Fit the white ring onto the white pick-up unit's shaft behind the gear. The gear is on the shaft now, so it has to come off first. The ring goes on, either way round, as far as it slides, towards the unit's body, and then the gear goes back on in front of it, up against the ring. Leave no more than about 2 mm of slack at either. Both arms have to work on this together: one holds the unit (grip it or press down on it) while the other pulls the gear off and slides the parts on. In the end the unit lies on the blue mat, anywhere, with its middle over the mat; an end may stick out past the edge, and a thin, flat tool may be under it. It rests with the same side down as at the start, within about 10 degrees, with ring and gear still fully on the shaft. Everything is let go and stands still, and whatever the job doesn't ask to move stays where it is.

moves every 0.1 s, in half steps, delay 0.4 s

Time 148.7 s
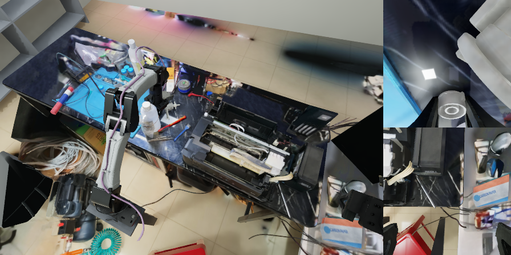C560 R604626265520590539590498457090 L455695384491599487581500441022

L504496498
L504496498
L502496499
L502496499
L502496499
hold
L502496499
hold
L503474507
L504450516
L511434517504490498500
L512438504501480497500
L518450486498468496500
L527454487503460492500
L524476484500468494500
L516486482496478495500
L513486484497490497500
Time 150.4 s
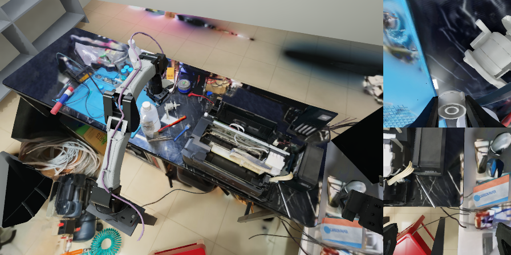C560 R604626265520590539590498457090 L457681392495600499584504445022

L513486484497494497500
L511484485
L511486485
L511486485
L511486485
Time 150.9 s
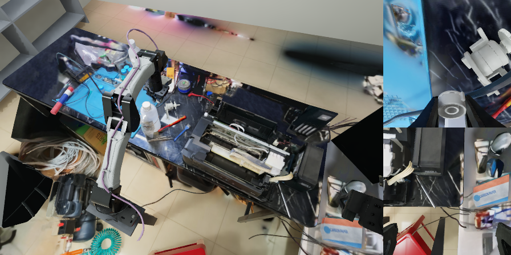C560 R604626265520590539590498457090 L458679392497600500591503458022

L511486485
L511486485
L511486485
L511486485
L511486485
L511486485
L511486485
L528466484502486495500
L547446483508470492500
L568432476511458491500
L581420471513450490500
L582420464514446488500
L576426460512442488500
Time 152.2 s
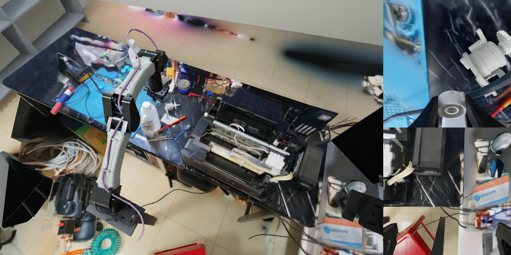C560 R604626265520590539590498457090 L459679392498600500593502462022

L564444445505442491500
L558460437500444494500
L543478443497454497500
L541486437495454498500
L540486434493454499500
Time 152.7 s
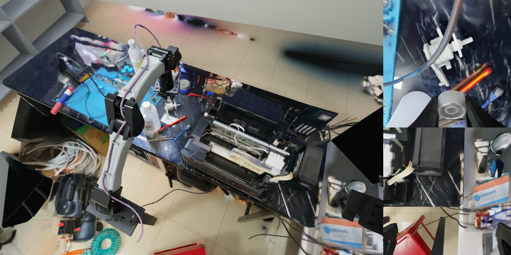C560 R604626265520590539590498457090 L474667386501600507599499488022

L536484435495458498500
L541478431495458498500
L542478424495456498500
L538480430495460498500
L538484426493458499500
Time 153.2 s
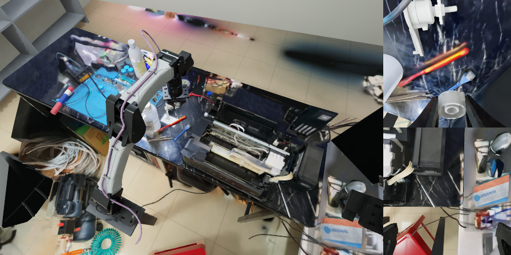C560 R604626265520590539590498457090 L483665374500600503599499515022

L540484425492456497500
L534486430493458499500
L540492429490462498500
L542494435490466496500
L534498447490472496500
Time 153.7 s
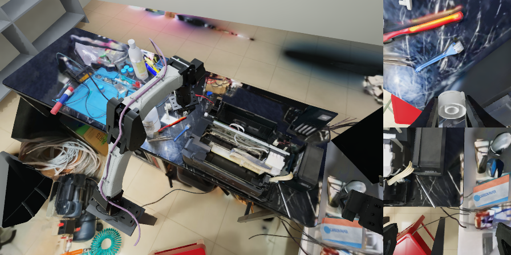C560 R604626265520590539590498457090 L491663360501600499593499536022

L532506456490480496500
L529508466489488494500
L529510471489492494500
L526512474490496496500
L518518480492498497500
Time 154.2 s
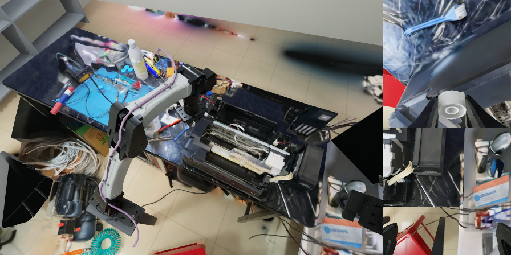C560 R604626265520590539590498457090 L499663348503600493585501553022

L511524485494498500500
L504528490494498502500
L502528490
L502530490
L500530489
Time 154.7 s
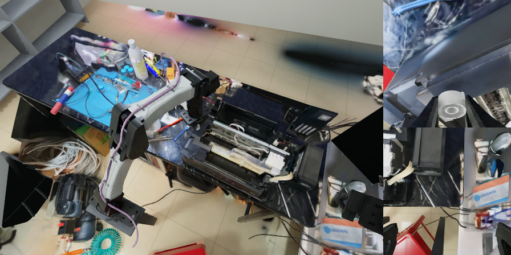C560 R604626265520590539590498457090 L503664345508599490583499556022

L501522491
L503514492
L503508492
L502508490
L501508491
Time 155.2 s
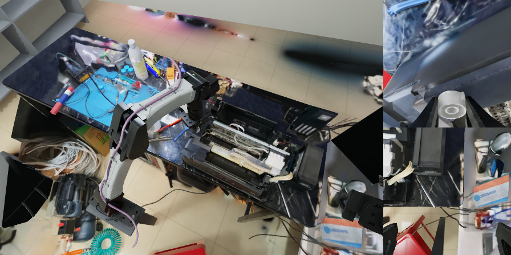C560 R604626265520590539590498457090 L503668345508599489582500557022

L501508491
L501508491
L501508491
L500508489
L501508491
L500508489
L500508489
L500508489
L500508489
L500508489
L500508489497500503514
L498508490497500503510
L498508490497500503506
L494508490495500504500
L494508490
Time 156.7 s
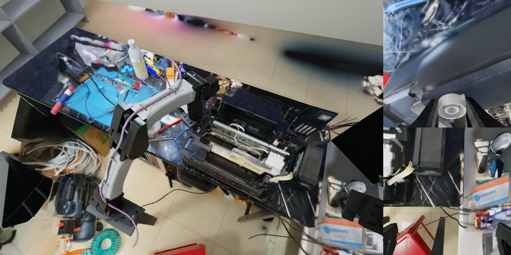C560 R604626265520590539590498457090 L504668345508599489582499557024

L494508490
L494508490
L494508490
L494508490
L491492493
L488476496
L468466518501502508500
L452462540506504510500
L434478555511508515500
L418494569511508521500
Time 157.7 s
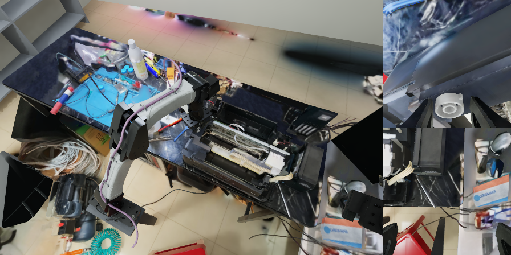C560 R604626265520590539590498457090 L504668345509599489582499557033

L412502575514510524500
L437504557510510520500
L439516558514512522500
L440522564520514526500
L445524562519514525500
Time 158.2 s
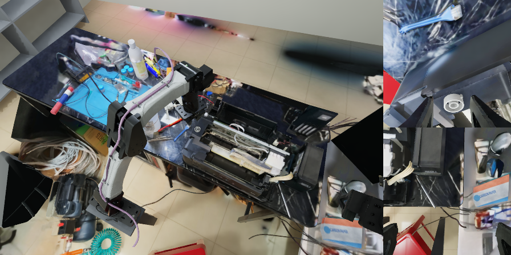C560 R604626265520590539590498457090 L497661352506600494583498556033

L447536570525514529500
L451548570532516534500
L455558573538520538500
L459554578544520538500
L461544579546520533500
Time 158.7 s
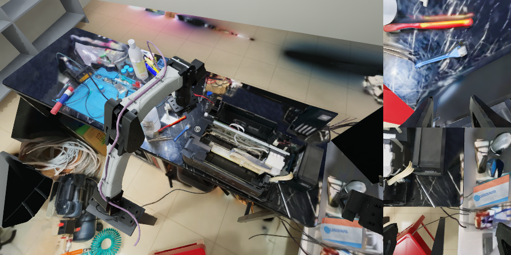C560 R604626265520590539590498457090 L488662362497600504586501552033

L461534579546518527500
L464522569541514520500
L468508563538512514500
L474496556534510510500
L481484547528506506500
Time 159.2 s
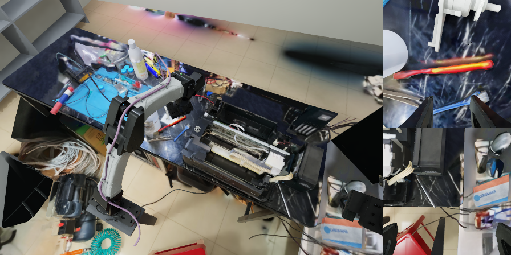C560 R604626265520590539590498457090 L479677369477595519589513544033

L480482545526504504500
L478482540524502505500
L475484534520502507500
L476484532518502506500
L479484533518502506500
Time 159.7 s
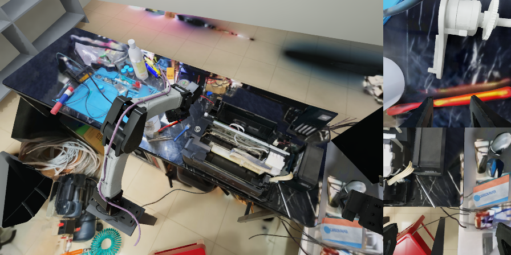C560 R604626265520590539590498457090 L475685373472591531591515539033

L476484532518502506500
L476484530518502506500
L479480528518500506500
L484474528515500505500
L488470529515500505500
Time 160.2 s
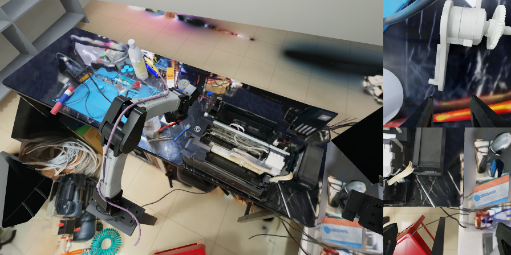C560 R604626265520590539590498457090 L473688375471589536591515538033

L488470524512500504500
L488470524512498504500
L488470522512498504500
L488470522512498504500
L488470522512498504500
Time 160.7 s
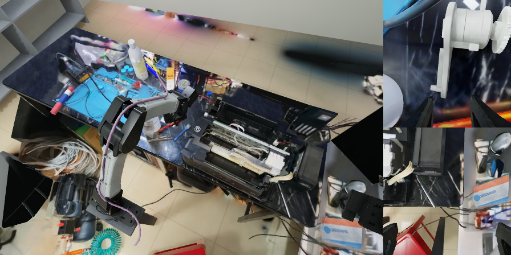C560 R604626265520590539590498457090 L472690375471588538592515537033

L488472522512500504500
L488472522512500504500
L488470522512498504500
L485470521510498504500
L485472521510498504500
L487472521510498504500
L481480527510498504500
L475490534510500504500
L475490534510500504500
L475498534510500504500
L478502531509500505500
L479506528509500505500
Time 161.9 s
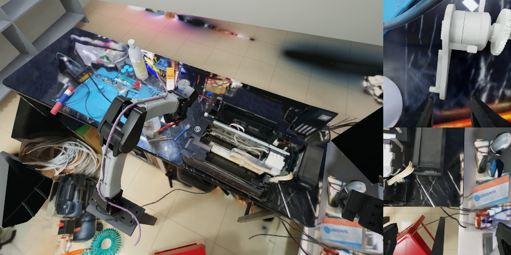C560 R604626265520590539590498457090 L472689376471588539592514537033

L479510528507500506500
L478514524505500507500
L481514523505500507500
L481518521503500507500
L480524519501500508500
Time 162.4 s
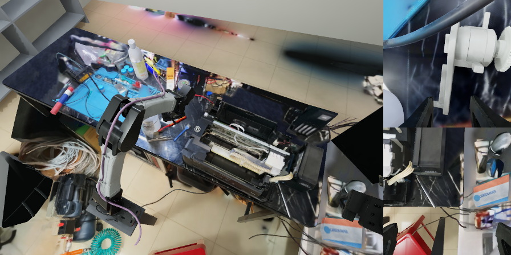C560 R604626265520590539590498457090 L470690379472587540592513537033

L479524517501500508500
L480520515501498508500
L484516513503498507500
L486514512503500507500
L486512512503500507500
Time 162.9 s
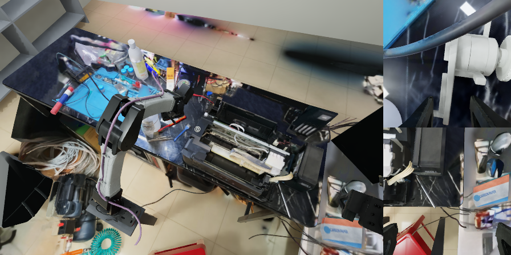C560 R604626265520590539590498457090 L469691381472587541592512537033

L485512511501500508500
L483512511501498508500
L483512511501498508500
L485512511501498508500
L485512511501500508500
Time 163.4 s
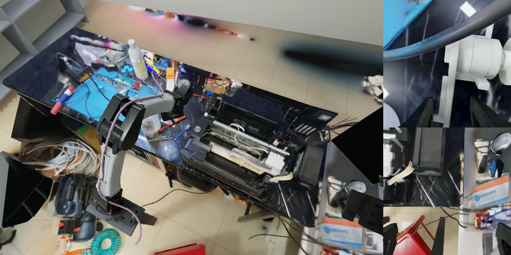C560 R604626265520590539590498457090 L468692381472586542592512537033

L486510512503500507500
L486510512503500507500
L485510511501498508500
L483510511501498508500
L483510511501498508500
L486508512503500507500
L486508512503500507500
L486510512503498507500
L483510511501498508500
L483510511501498508467
L485510511501500508467
L486510512501500508487
L484512509500500506490
L484512509500498506490
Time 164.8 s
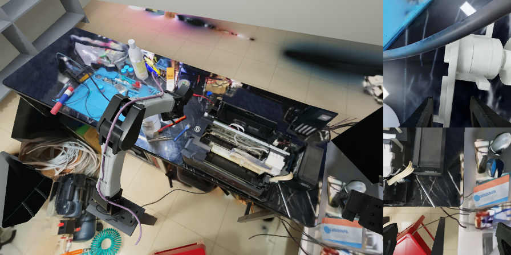C560 R604626265520590539590498457090 L468692381472586542592512537023

L484512509499498507490
L483512507499498507490
L483512507499500507490
L483512507499500507490
L483512507499498507490
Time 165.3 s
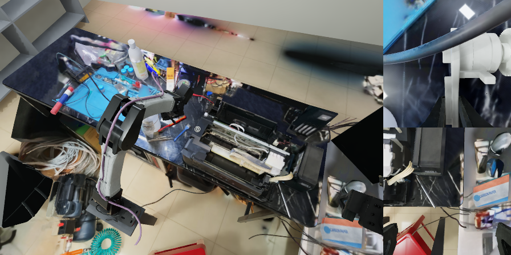C560 R604626265520590539590498457090 L469692382472586543592511537011

L483512507499498507490
L483512507499498507490
L483512507499500507490
L483512507499500507490
L483512507499498507490
L485512506499498507490
L485512506499498507490
L485512506499498507490
L485512506499498507490
R500500500500500500464 L489496505499500507490
R500500500500500500464 L493482503499500507490
R500500500500500500481 L497466499498500505490
L504454498
L520440500502502499490
L534428499505504491490
L552420489506508482490
